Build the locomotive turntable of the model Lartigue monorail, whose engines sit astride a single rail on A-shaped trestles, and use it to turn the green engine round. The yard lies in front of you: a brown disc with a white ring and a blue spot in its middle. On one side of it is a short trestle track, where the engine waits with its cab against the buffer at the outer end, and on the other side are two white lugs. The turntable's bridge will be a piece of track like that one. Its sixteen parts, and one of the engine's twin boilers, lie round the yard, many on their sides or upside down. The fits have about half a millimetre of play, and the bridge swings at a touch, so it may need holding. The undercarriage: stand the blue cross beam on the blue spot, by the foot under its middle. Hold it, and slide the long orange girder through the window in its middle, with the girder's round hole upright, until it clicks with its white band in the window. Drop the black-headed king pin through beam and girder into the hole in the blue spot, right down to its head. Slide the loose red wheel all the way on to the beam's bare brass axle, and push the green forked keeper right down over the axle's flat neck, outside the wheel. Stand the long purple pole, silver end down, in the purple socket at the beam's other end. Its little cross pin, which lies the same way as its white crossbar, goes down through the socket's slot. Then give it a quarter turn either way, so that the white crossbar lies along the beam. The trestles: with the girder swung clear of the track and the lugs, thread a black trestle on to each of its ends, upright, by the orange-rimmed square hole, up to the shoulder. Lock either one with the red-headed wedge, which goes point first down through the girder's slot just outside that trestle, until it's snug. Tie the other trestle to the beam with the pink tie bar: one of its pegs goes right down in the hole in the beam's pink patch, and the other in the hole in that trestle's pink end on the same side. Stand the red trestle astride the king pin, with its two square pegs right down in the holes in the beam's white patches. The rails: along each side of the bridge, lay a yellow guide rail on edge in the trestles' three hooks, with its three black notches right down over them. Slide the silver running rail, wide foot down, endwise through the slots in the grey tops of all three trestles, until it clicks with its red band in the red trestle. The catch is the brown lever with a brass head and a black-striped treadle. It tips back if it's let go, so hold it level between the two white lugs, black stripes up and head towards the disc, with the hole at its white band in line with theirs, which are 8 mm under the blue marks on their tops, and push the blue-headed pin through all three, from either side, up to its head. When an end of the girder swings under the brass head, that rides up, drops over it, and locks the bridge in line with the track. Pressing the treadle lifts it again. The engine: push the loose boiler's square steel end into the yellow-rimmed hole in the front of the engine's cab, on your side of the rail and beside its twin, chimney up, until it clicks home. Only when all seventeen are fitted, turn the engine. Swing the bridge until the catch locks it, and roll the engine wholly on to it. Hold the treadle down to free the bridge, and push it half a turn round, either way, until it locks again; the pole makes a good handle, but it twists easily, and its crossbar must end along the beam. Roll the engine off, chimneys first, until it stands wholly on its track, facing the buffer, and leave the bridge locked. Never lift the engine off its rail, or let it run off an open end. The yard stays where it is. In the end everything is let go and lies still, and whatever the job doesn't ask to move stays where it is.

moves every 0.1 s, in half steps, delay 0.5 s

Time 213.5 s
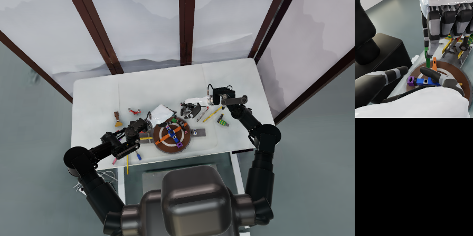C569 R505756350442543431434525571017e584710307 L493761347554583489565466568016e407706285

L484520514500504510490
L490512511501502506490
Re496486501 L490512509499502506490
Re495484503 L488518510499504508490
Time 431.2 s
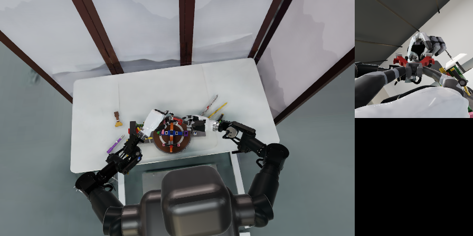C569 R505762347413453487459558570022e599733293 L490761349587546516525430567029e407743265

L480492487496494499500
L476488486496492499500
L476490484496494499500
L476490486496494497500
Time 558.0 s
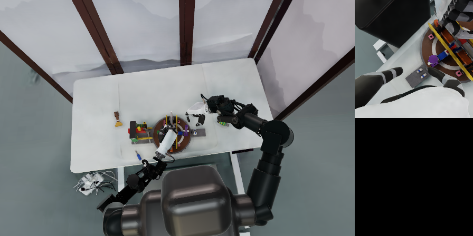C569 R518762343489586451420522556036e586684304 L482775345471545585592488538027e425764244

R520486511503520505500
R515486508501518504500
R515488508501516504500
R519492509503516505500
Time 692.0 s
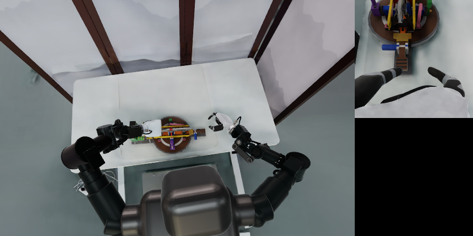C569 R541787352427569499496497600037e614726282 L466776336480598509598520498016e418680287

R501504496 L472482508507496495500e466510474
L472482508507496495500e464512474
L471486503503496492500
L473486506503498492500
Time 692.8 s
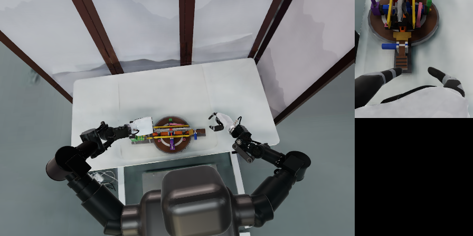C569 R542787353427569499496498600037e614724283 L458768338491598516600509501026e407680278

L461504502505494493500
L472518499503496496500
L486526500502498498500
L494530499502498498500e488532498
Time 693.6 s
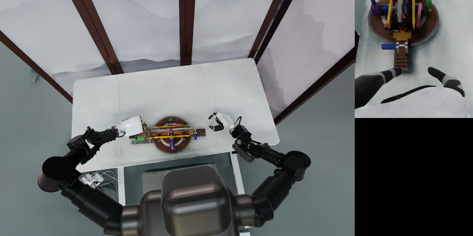C569 R542787353427569499496497600037e614724283 L447767340499597525600500505026e398686271

L528500501e498512502
L530500501e498514502
L521506495
L523504496
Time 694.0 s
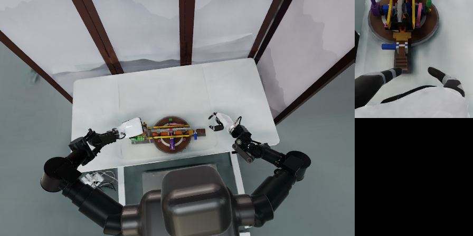C569 R542787353427569499496497600037e614724283 L447772340499597526600500506026e397691271

L528500501
Re499490506 L532500501
Re499490506 L528498501
R499494506 L528498501
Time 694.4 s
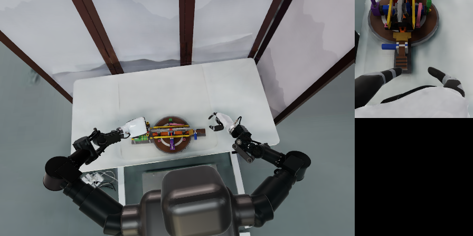C569 R542787353427569499496497600037e614724283 L452773341499597526600500506026e397693272

L530498503
R501504496 L532498501
R501504496 L530496501e505508509
L530496501
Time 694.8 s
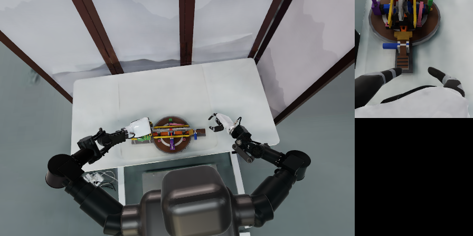C569 R542787352427569499496498600037e614723283 L457773340499597525600500506026e399694274

L529504499
L531504499
L529500499
L529500499
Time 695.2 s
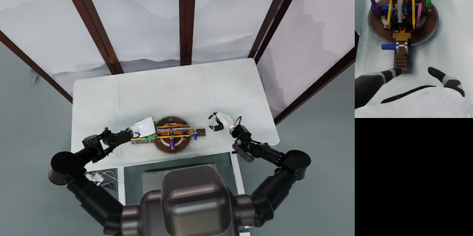C569 R542786353427569499496497600037e614723283 L463773341499597526600500506026e401694277

L530498501
L532498501
L528498503
L530498501
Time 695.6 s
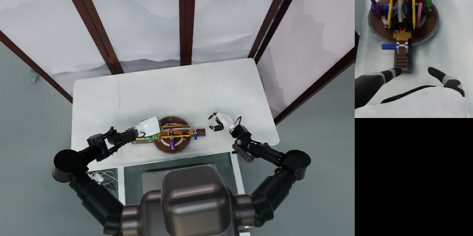C569 R542787352427569499496497600037e614723283 L468773341499597525600500506026e402695279

L530498501
L528498501
L524498500
L522496502
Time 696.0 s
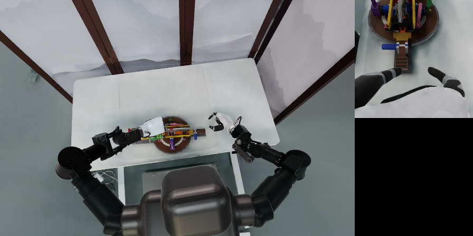C569 R542787352427569499496497600037e614723283 L474773342499597525600500506026e405696282

L522496502
L520498501
L518498501
L512498502
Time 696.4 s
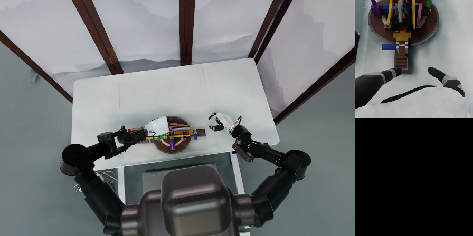C569 R542787352427569499496497600037e614723283 L479773342499597525600500506026e407696284

L510498502
L510498504
L512496504
L510496504
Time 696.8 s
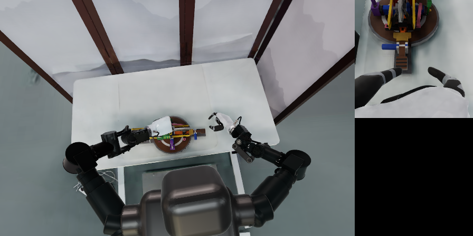C569 R542787352427569499496497600037e614723283 L483773342499597525600500506026e410697286

L508496503
L508498503
L508498503
L508498501
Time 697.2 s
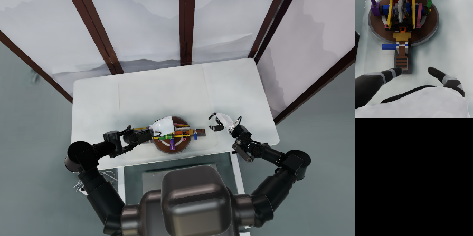C569 R542787352427569499496497600037e614723283 L485773342499597525600500505026e411697287

L508498501
L506496501
L506496501
L508498501
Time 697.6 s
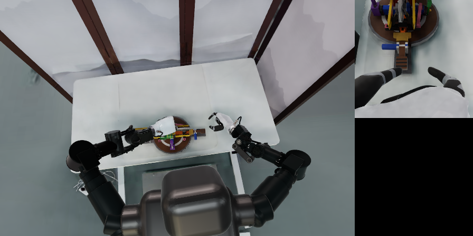C569 R542787352427569499496497600038e614723283 L487773342499597525600500505026e412697288

L510498502
L504496503
L498492502
L496492501
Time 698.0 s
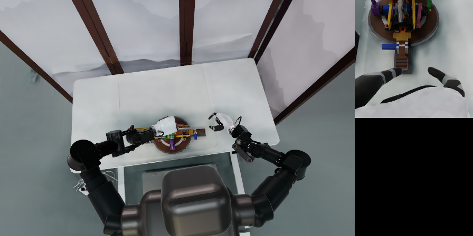C569 R542787352427569499496497600038e614723283 L488773342499597525600500506026e413697289

L496494501
hold
hold
hold
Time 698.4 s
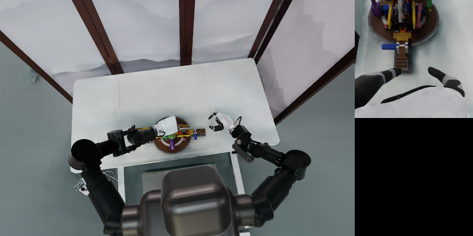C569 R542787352427569499496497600038e614723283 L489773342499597525600500505026e413697289

hold
hold
hold
hold
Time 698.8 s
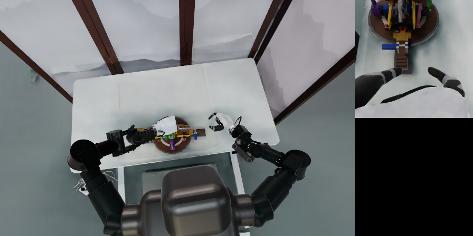C569 R542787352427569499496497600038e614723283 L488772342499597525600500506026e413697289

R492508497504502499483 L500496498
R485516493508502499483 L498492498
R476524486508502499493 L498490500
R474526484508502499500 L498490500
R478522484504500499500 L498492500
R480522487504500501486 L498488500
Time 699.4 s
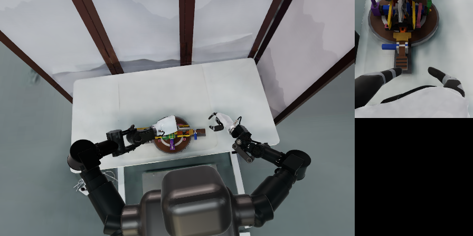C569 R542786353428569500497496600035e614723284 L488772342499597526600500505026e413696289

R480522489506502501486 L496484499
R480528485506502501500 L496482499
R480528485506500501500e487546480 L496482499
R486522488e492542476 L498486500
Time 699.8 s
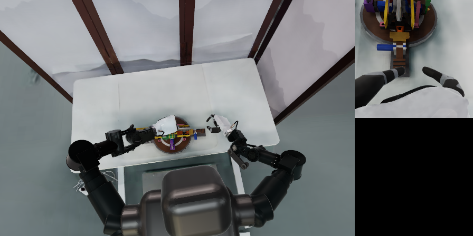C569 R538790351429570506498489599025e612727284 L488770342499597525600500505027e412695288

R495530483 L507488495500500500488
R499522494 L516486490500500502488
R498518498 L522482489500502502495
R498518498e495526481 L524482490
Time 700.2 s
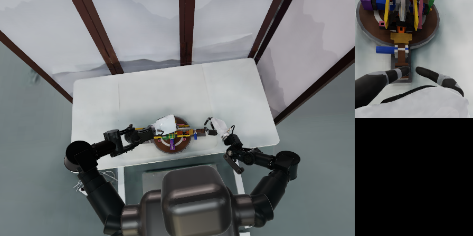C569 R535793350428569511499483598008e610732284 L487767342499597525600500505027e411694287

R497518495e494530477 L524482490
R500524488 L524496490500504502492
R499516492 L524510492497506506492
R498508498 L523518494497508508500
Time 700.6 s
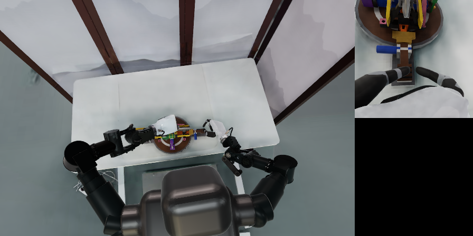C569 R534797349428569511499483599008e608737281 L489765340498597525600500506019e412692287

R498508498 L525516494497508506500
R498508498e495520483 L524518492497506506500
R498508498e495522481 L524518492497506506500
R500520490 L524518492497508506500
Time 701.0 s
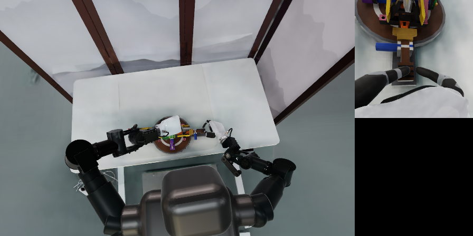C569 R534799348428569511499483599008e608741278 L494763338498597524600502503011e414690288

R501512496 L515512496499504506500
R498506498 L512514498499504506500
R498508498 L516518499497506506500
R498508498e494516487 L521522495497508506500
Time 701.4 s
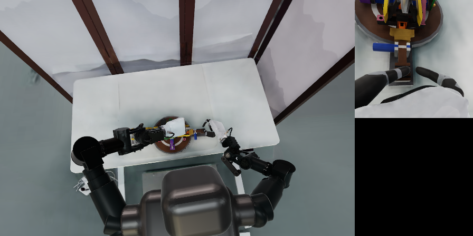C569 R534799349428569512499482598008e607742277 L498766337495597522600506498009e419691291

R500508498e494516485 L521524495497508506500
R499516492 L519526493497508508500
R499512496 L519524495497508508500
R498508498 L519522495497506506500
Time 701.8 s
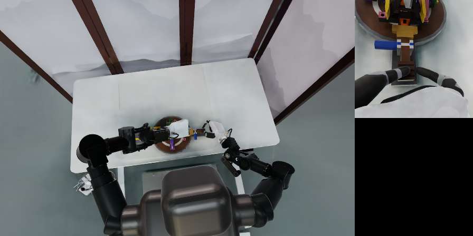C569 R534801348428569511499483599008e607744276 L502769336492597521599510494009e423692293

R498506498 L516524499497506506500
R498506498 L516528499497508508500
R498504498 L516528501497508508500
R501504496e496512487 L516524501497508508500
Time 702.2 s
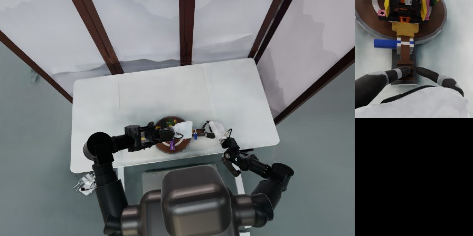C569 R534801349428569511499483599008e606745274 L506773335488597519598514489009e428693296

Re496512485 L514522502497506506500
R499508494 L512520500497506506500
L510520500497506506500
L508512501
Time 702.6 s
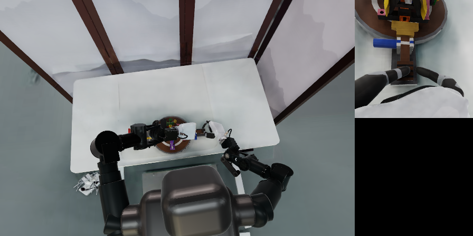C569 R534802349428569511499483599008e606746274 L509777335485597518597518483009e434695298

L504510503498504502500
L503512507
L503514509499502504500
L503512507499504504500
